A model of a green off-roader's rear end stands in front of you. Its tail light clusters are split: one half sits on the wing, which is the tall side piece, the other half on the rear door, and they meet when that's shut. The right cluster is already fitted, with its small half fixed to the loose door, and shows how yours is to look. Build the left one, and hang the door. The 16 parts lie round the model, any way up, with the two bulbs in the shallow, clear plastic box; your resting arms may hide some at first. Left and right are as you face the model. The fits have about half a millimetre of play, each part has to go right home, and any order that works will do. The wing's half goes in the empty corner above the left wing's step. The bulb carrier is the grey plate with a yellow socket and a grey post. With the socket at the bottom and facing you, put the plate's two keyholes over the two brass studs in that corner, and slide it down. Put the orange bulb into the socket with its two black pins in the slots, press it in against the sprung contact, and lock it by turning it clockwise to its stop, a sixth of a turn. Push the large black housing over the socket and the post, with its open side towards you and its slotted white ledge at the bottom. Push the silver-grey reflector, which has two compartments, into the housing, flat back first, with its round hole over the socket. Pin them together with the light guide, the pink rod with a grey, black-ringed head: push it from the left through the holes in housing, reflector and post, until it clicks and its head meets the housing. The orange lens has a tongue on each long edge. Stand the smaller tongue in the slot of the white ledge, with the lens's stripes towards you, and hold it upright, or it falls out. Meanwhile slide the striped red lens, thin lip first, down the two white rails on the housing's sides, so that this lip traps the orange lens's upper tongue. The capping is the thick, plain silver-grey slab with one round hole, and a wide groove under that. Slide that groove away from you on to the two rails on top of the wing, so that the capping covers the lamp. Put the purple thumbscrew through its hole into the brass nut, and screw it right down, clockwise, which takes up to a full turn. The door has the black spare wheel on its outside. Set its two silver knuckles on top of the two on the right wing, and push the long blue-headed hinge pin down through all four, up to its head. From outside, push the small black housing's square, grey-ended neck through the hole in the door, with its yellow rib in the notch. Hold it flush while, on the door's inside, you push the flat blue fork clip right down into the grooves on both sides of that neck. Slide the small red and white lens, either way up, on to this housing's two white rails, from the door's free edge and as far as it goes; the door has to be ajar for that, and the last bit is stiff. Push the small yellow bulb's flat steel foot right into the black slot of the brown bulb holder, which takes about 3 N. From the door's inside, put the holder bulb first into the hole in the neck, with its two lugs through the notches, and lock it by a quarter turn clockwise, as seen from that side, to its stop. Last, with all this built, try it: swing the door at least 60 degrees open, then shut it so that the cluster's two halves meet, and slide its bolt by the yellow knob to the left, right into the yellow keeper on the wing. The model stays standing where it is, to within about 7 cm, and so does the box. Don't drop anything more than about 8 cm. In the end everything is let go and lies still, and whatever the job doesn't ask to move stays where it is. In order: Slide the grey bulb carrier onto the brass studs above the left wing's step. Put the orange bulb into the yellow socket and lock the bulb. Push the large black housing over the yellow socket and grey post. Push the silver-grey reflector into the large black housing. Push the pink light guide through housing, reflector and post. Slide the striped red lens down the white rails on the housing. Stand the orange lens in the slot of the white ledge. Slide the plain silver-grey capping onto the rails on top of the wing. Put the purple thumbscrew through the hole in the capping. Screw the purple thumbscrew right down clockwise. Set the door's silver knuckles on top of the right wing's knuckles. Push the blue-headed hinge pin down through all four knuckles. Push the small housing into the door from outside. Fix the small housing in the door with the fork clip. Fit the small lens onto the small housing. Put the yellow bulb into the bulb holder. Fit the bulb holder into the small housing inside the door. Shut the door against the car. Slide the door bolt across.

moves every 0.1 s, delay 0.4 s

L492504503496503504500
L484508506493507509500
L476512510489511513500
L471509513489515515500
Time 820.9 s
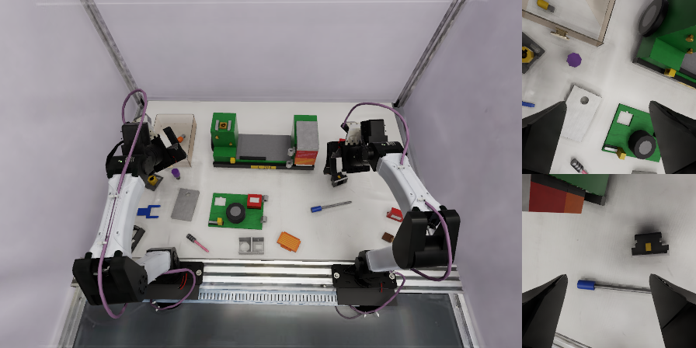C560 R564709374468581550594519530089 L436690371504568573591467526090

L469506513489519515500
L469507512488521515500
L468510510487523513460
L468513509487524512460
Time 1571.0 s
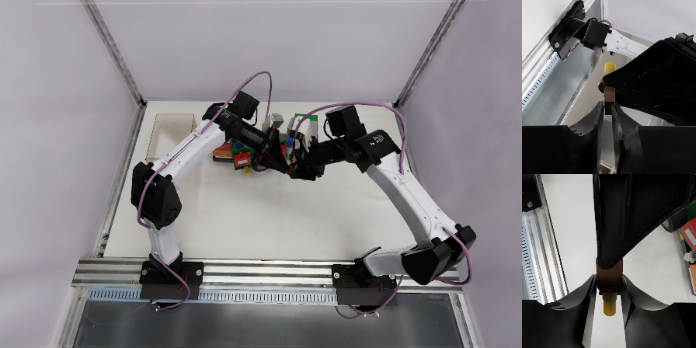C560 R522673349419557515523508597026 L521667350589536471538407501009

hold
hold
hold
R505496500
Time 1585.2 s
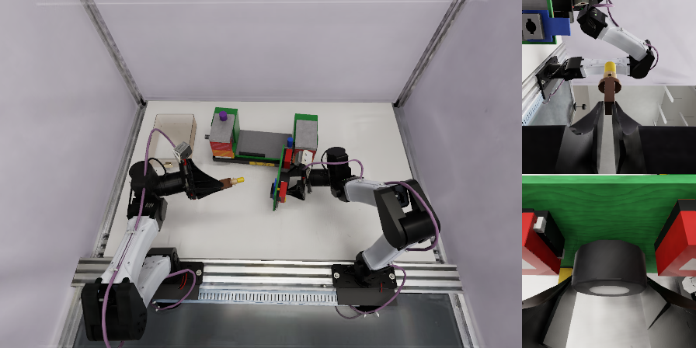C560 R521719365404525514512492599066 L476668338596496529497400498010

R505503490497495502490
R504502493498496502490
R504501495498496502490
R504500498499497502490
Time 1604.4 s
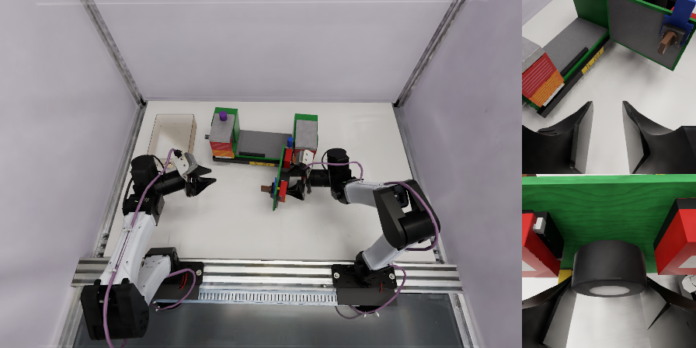C560 R519719366405523521520493598066 L464692355587519546545507411032

R498497527501536502490 L487505501492492504500
R500498527500536502490 L495507500494496502500
R502499527501535502490 L497504501497498502500
R503500526501535502490 L498500502
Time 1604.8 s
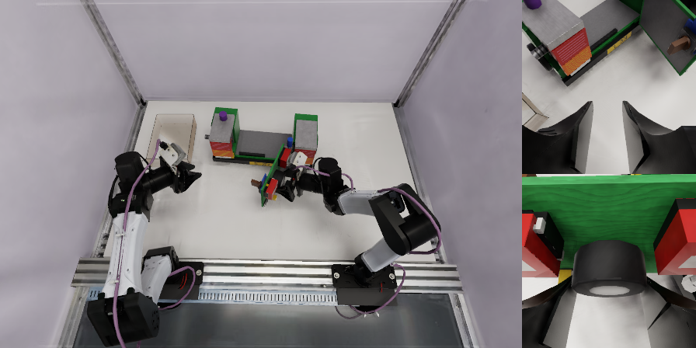C560 R513719368413525544543492590066 L453688357573530562564502423032

R504501526500535501490 L498499503
R505502526500535501490 L499498503
R505503525500535500490 L500499503
R506504525500535500490
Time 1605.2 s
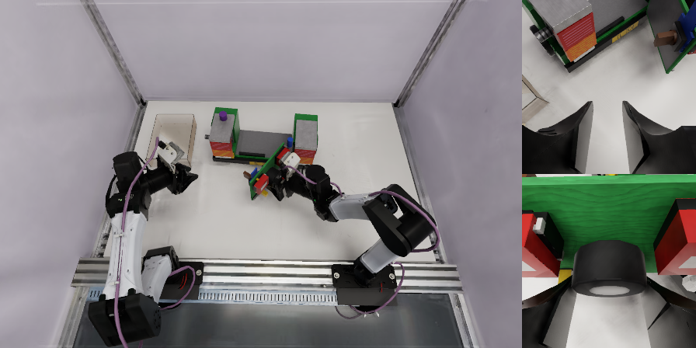C560 R509719371424525560560493580066 L452690356571534562567499425032

R507504525500535499490
R508505524499535499490
R509505524499535499490
R511506523499535499490
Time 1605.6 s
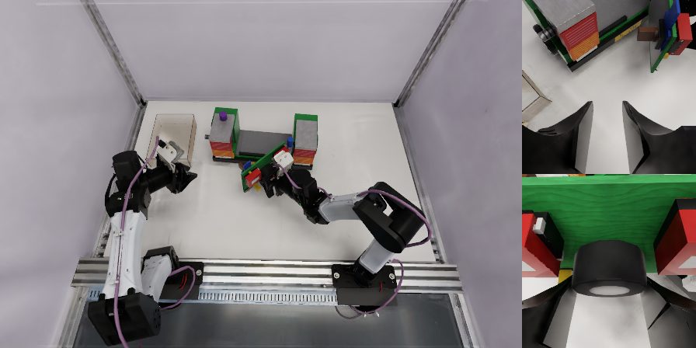C560 R505719376440524576577492563066 L451689357569535563567500426032

R512506523499534498490
R513507522500534498490
R514507521500534498490
R513507521500532498490
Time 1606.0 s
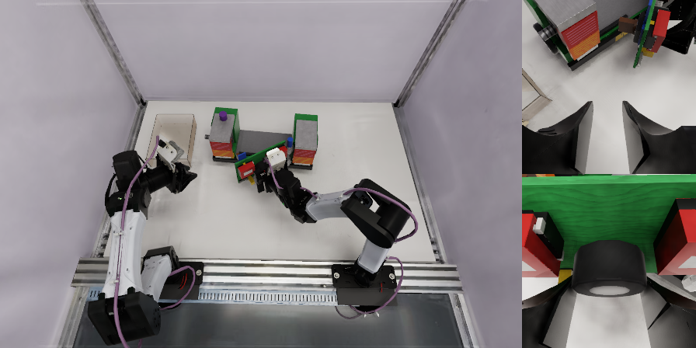C560 R502719381459525588589492544066 L451689357569535563567500426032

R513506520500531498490
R514506515500524498490
R512505512500521498490
R510504510501517498490
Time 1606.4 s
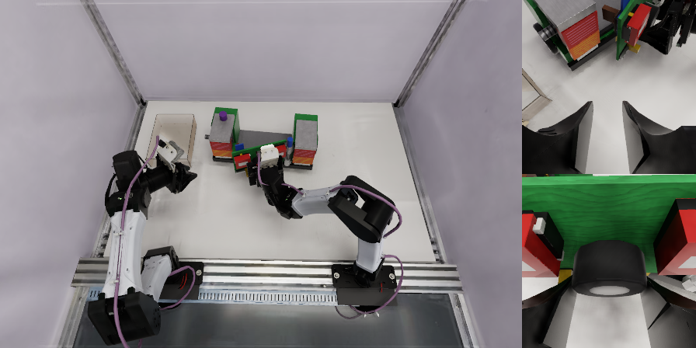C560 R500719387480525595597492523066 L451689357569535563567500426032

R509504510501517498490
R508503510502515499490
R506501509502512499490
R504500509502510500490
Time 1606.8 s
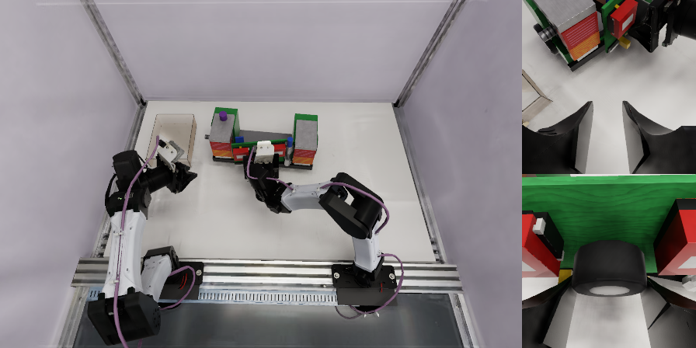C560 R500719391494526596599492509066 L451689357569535563567500426032

R501499509503509500490
R501499508503507500490
R501499507503506500490
R501499506502505501490
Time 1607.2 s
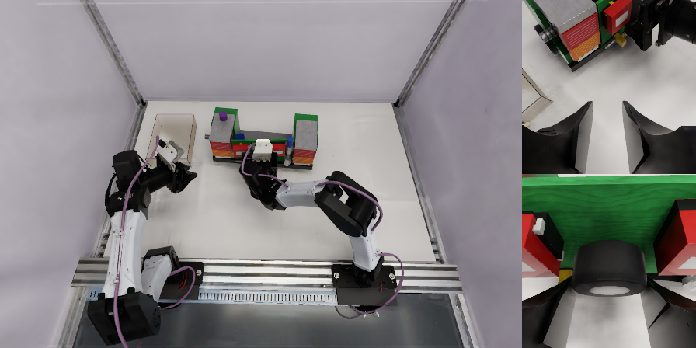C560 R500719393501526597600492501066 L451689357569534563567500426032

R501499505502505501490
R501499505502505501490
R500499505502504501490
R501499504502504501490
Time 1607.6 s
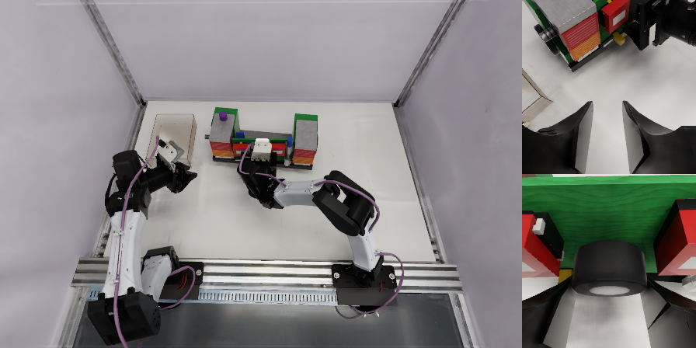C560 R500719393503525597600492499066 L451689357569534563567500426032

R500499503502503501490
R500499502
hold
hold
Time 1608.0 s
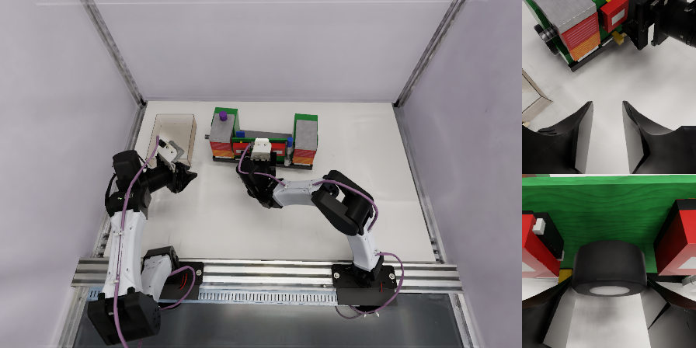C560 R500719394505524597600492496066 L451689357569534563567500426032

hold
hold
R493495498501492502490
R485492495503484503490
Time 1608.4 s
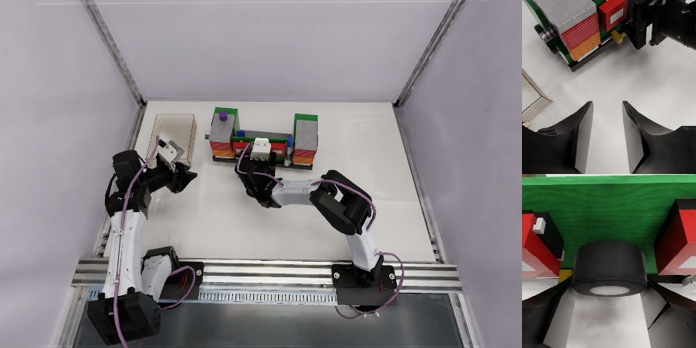C560 R500719395507524597600492495066 L451689357569534563567500426032

R484491490503477503490
R483490485503472503490
R484492479501467502490
R485492476500464502490
R487493474500462501490
R488494472500462501490
R489495471500461500490
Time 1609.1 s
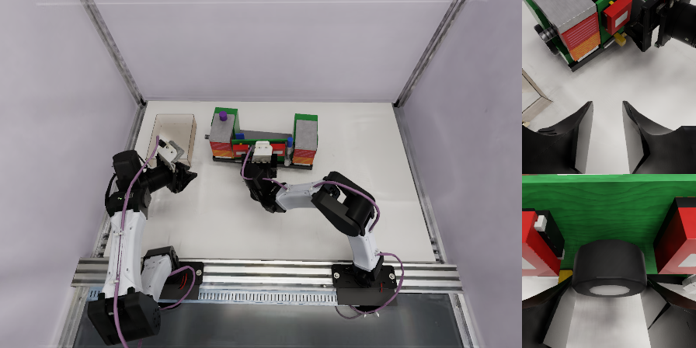C560 R500719391495521598599492507066 L451689357569534563567500426032

R491496470500461500490
R493497468500460500490
R494498467500459499490
R496499466500459499490
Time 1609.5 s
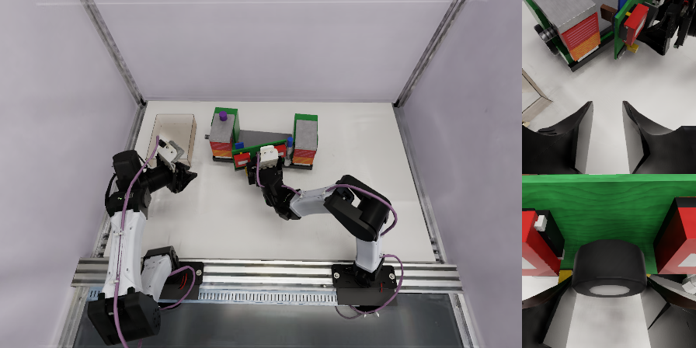C560 R500719385471522593595492531066 L451689357569534563567500426032

R498500465500459499490
R500501465500459499490
R502502464500459499490
R505503466500460499490
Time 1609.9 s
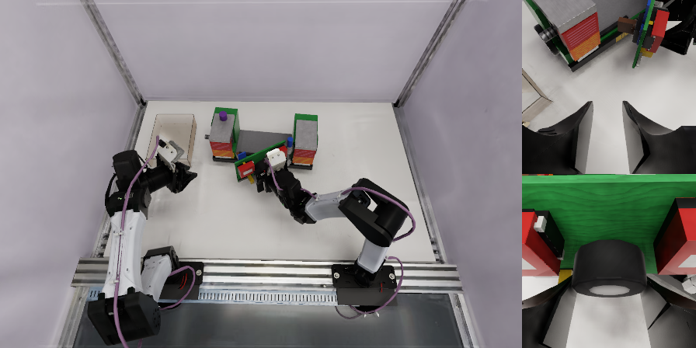C560 R502719379452523584586492551066 L451689357569534563567500426032

R507503468500463499490
R503503471500470499490
R504503476500475499490
R505503480500480499490
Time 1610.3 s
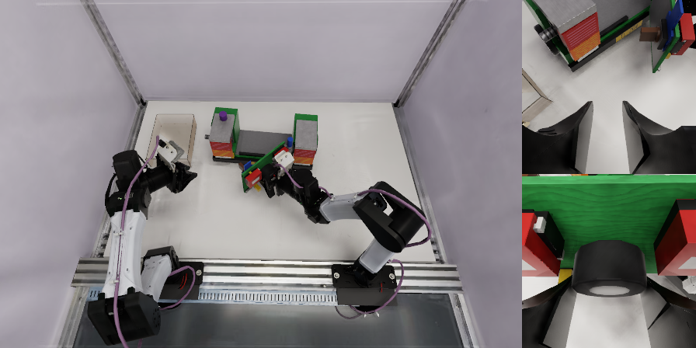C560 R507719373429524567567493574066 L451689357569534563567500426032

R507503482500481499490
R504503483500484500490
R504502487501488500490
R505502490501492500490
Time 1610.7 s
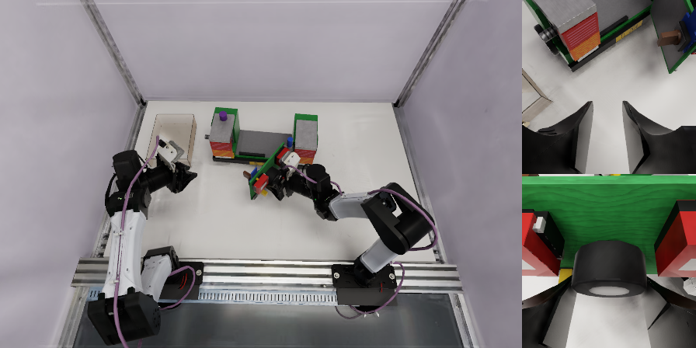C560 R510719370419524553553493584066 L451689357569534563567500426032

R506501493501493500490
R508501495501495499490
R507501496501496499490
R506501496501497499490
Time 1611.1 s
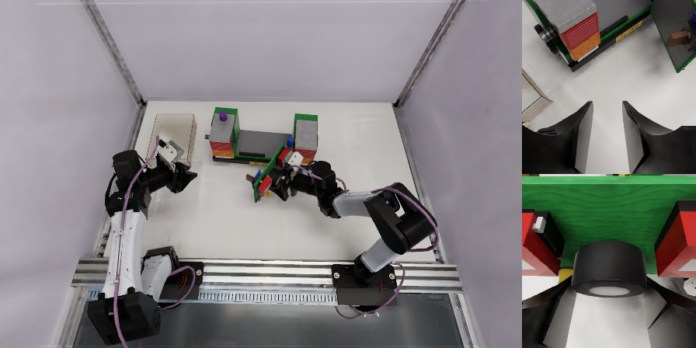C560 R511719369415524547547494588066 L451689357569534563567500426032

R505500496
R505500496
R505500496
R505500497
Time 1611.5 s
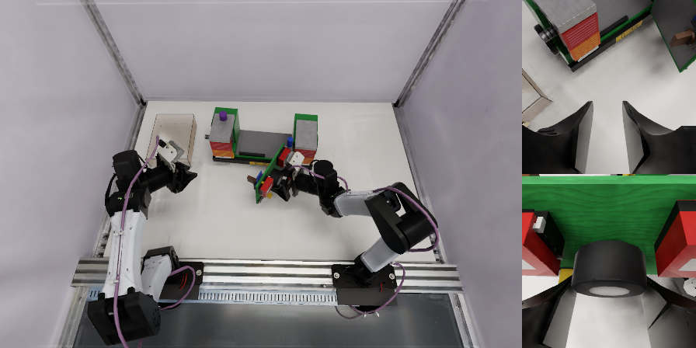C560 R512719369414523545544494589066 L451689357569534563567500426032

R505500497
R505500497
R505500497
R504500497
R503500497
R502500498
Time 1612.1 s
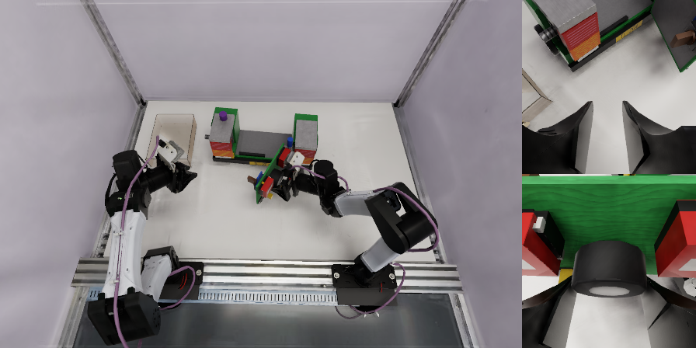C560 R512719369413523544544493590066 L451689357569534563567500426032

R502500498
R502500498
R502500498
R501500498
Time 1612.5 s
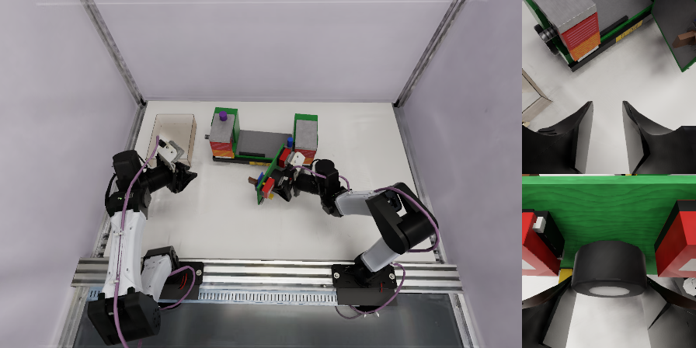C560 R513719368413524543542493590066 L451689357569534563567500426032

hold
hold
hold
hold
R502499509500509501490
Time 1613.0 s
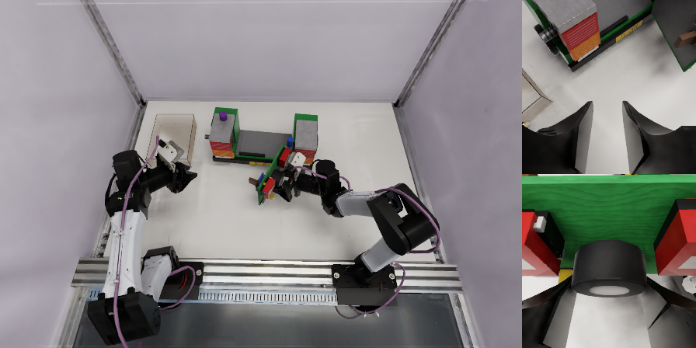C560 R513719368413524543542492590066 L451689357569534563567500426032

R504497518500517501490
R503498522500525501490
R503498525500532501490
R501499526500536501490
R501500526500537501490
R501501527500537501490
R501502528499537501490
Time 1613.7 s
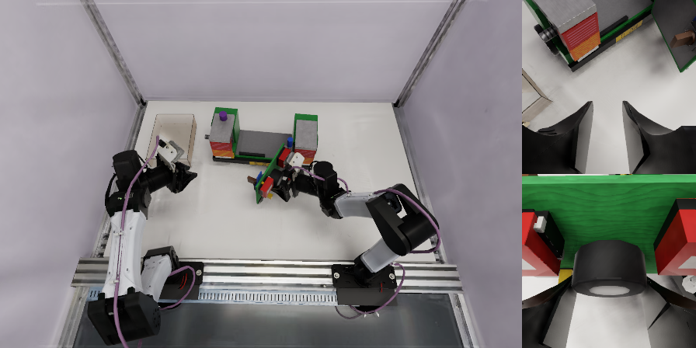C560 R512719369416524549548492587066 L451689357569534563567500426032

R501503528499537501490
R502504528499537500490
R503505528499538500490
R504506527499538499490
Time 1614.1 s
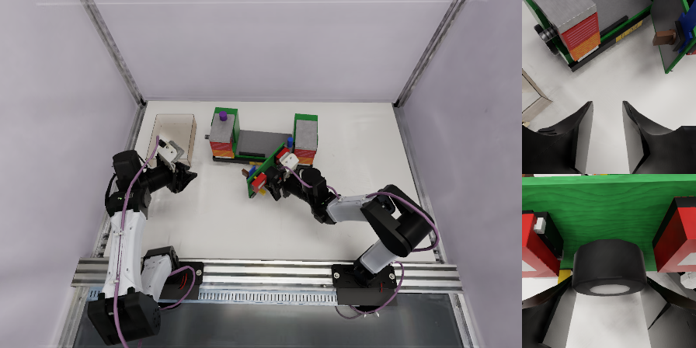C560 R508719372429524566566492574066 L451689357569534563567500426032

R506506527499537499490
R507507526499537499490
R509508526499537498490
R510508525499537498490
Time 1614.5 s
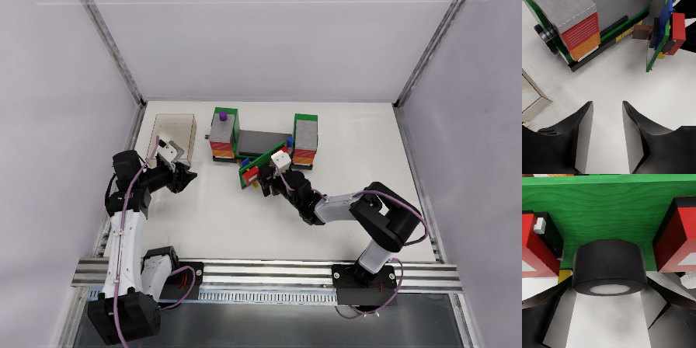C560 R504719377449524582583492555066 L451689357569534563567500426032

R510508524499535498490
R510508524500534498490
R508507523500530498490
R507505521501527498490
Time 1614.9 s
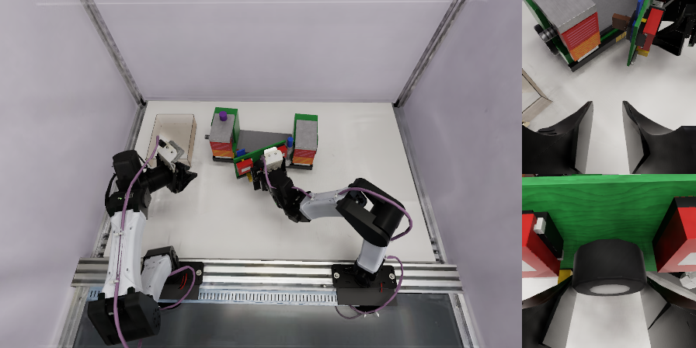C560 R501719383470525592594492533066 L451689357569534563567500426032

R507505516501521499490
R505503514502516499490
R503502512502512499490
R501501512502511500490
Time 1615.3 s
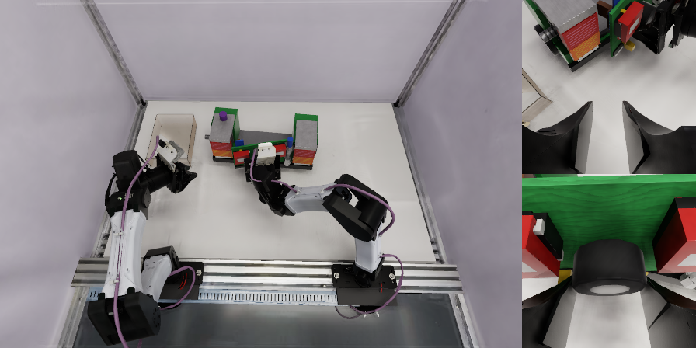C560 R500719389491526596599492512066 L451689357569534563567500426032

R499500513503510500490
R500500513503511500490
R500500513503511500490
R501500514502512500490
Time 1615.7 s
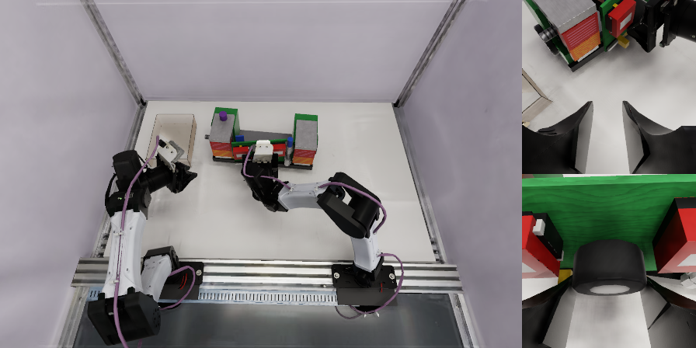C560 R500719391498526597600492504066 L451689357569534563567500426032

R501500514502512501490
R501500513502510500490
R501500511502508500490
R501500509502507500490
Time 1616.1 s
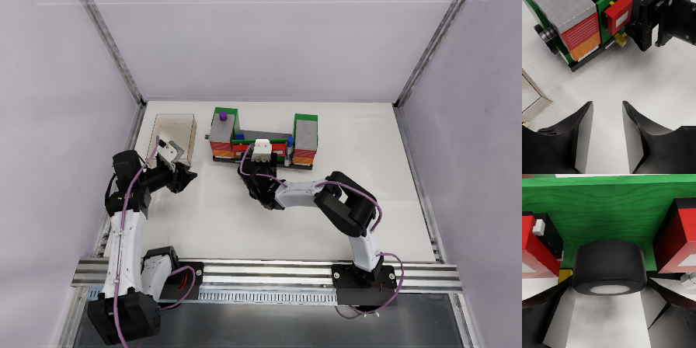C560 R500719392502526597600492500066 L451689357569534563567500426032

R501500509503506500490
R501500509503506500490
R501500509503506500490
R501500508502505500490
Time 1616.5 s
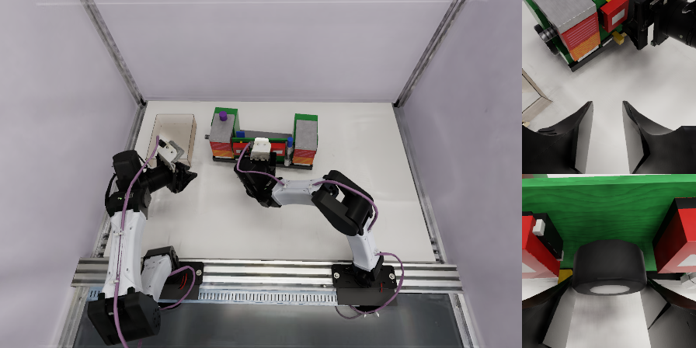C560 R500719394507526596600491495066 L451689357569534563567500426032

R501500506501503501490
R500500504
R500500503
R500500503
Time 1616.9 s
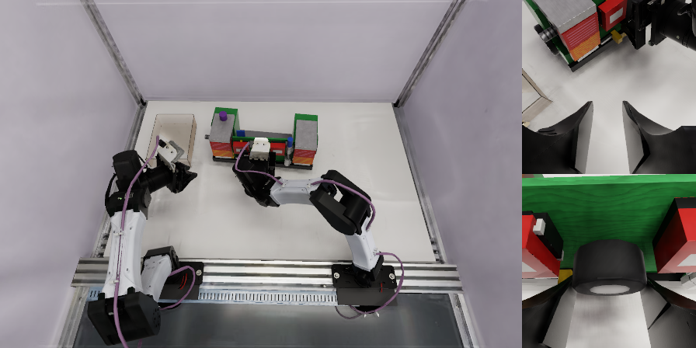C560 R500719395511524596599491491066 L451689357569534563567500426032

R500500502
R500500502
hold
hold
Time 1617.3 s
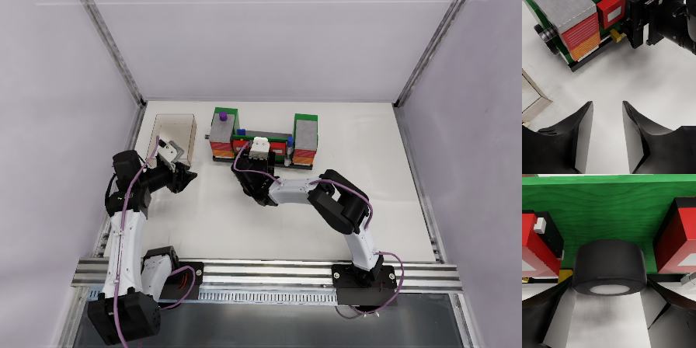C560 R500719395512524596599491490066 L451689357569534563567500426032

R500500501500500500514
R500500501500500500509
R500500501500499500509
R495502496
R495502493
R495502493
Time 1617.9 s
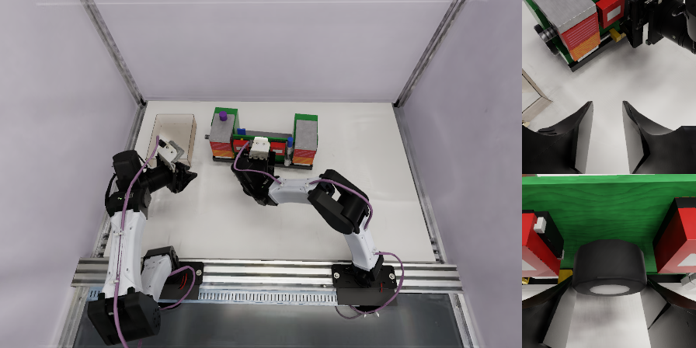C560 R502719397514523596599492488076 L451689357569534563567500426032

R496502487
R497501480
R496503472
R495505464
R490504458501499500500
R488503454503499500500
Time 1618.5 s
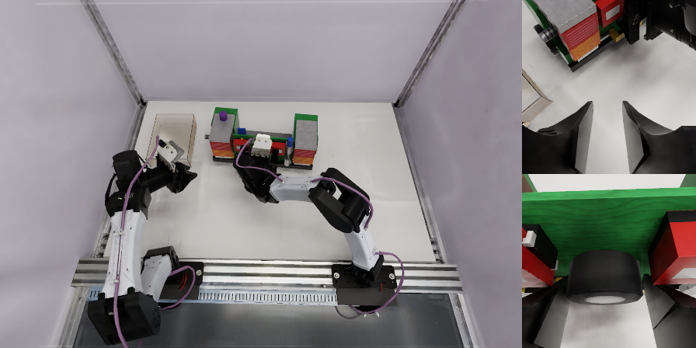C560 R501719397513523596599493488075 L451689357569534563567500426032

R483503462507499499500
R479504471510499498500
R478504486513500499460
R481512495513500496460
